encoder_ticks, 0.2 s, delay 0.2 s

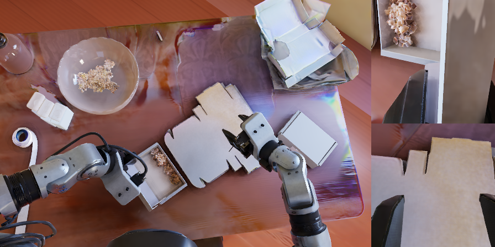R joints -22 -46 2 -13 28 41 37, 320 -157 98, 61 55 -57, 67 -74 0, 46. L joints -81 76 -86 -28 1 3 -49, 224 83 80, 7 -36 -93, -57 75 -34, 20. Camera 150 6 858, 22 -6 -97, 3 -100 7
1794,1525,2072,1899,2371,2515,2473,46,1125,2915,1067,1727,2059,2082,1493,20

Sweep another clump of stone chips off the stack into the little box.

1795,1525,2072,1896,2372,2517,2473,82,1092,3106,1141,1615,1969,2061,1553,15
